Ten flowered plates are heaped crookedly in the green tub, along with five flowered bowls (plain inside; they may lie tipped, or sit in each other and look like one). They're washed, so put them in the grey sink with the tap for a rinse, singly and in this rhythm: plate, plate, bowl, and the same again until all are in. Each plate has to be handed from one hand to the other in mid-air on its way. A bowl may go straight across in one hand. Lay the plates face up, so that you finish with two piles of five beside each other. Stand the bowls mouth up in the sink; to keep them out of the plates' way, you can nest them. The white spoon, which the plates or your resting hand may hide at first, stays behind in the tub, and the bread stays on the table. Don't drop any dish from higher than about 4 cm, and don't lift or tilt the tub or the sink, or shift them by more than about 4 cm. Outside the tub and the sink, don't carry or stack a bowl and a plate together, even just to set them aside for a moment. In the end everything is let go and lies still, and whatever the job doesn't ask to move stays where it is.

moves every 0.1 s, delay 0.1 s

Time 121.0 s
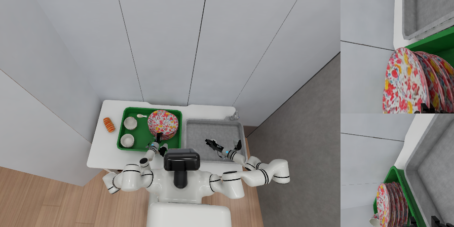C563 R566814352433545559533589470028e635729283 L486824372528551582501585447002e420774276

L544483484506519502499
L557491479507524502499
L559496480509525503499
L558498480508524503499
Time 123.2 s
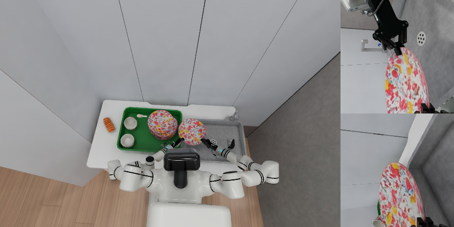C563 R557821358431538561528593474002e631744284 L526820358567542561469591473002e421773293

Re500504494
Re500504493 L500500500499500500523
L500500499499500500523
L492496493500500500517
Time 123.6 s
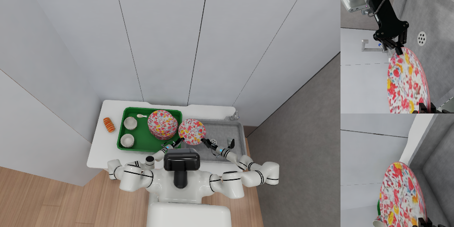C563 R558822358431539561528592474002e631745283 L526819358568541561469591472014e421773292

R498497501 L484493487
R509499500500503500498 L472496489500487501500
R520502497499506500498 L464499495500475502500
R538506495498510499498 L457503499500471501500
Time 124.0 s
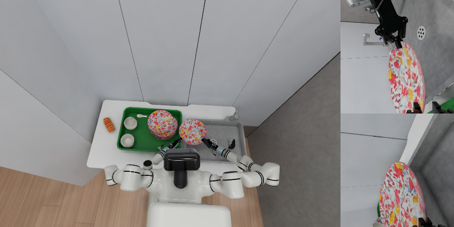C563 R561822358434539564527592472002e631744280 L517817355556541572472591470024e421774279

R550507495498513499498 L451505505501472502500
R559509493497515498498 L444511510501479504500
R561509492497515498498 L443512513501486504500
R563509492497516498498 L443512518502496506500
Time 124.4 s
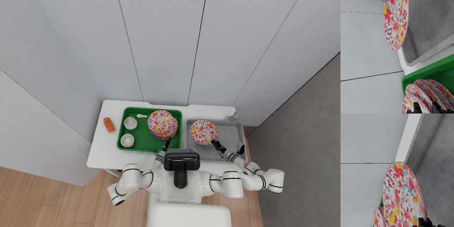C563 R583825356448543574523590464002e633742272 L495818359530540587478591466024e425774261

R563509492497516497498 L448512519502504506500
R562509491497516498498 L453509522502507506500
R562509491498516498498 L458508522502509505500
R556511493498514498498 L465506522503509504500e483487507
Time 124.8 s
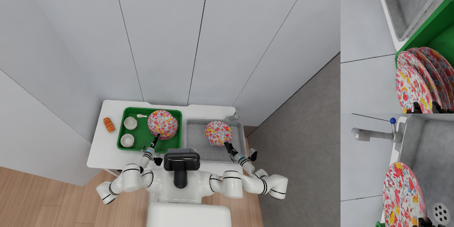C563 R606829354465547581517588457002e633741266 L478821366533539586472591470024e415767263

R549512494498513499498 L469509519503509506500
R528515500499508499498 L472508519502509506500
R512519503499503500498 L471505523504509506500
R500512504 L470503526505508505500
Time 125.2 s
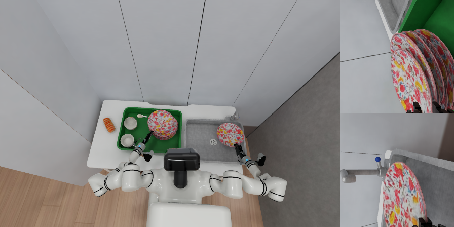C563 R623836353479550584512587452002e632744265 L464825375542538582466591476024e405759276

R499503502 L470503527505508505500
L484506525504504504500
L497509522503501503500
L505506510
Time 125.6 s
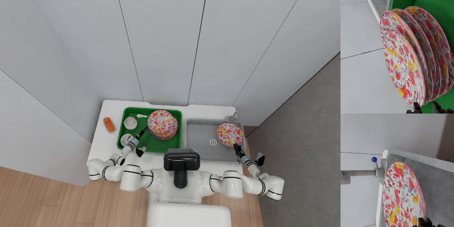C563 R623837353478550584512587452002e631746266 L456829384545537581459590482024e402754290

L502501504
hold
hold
hold
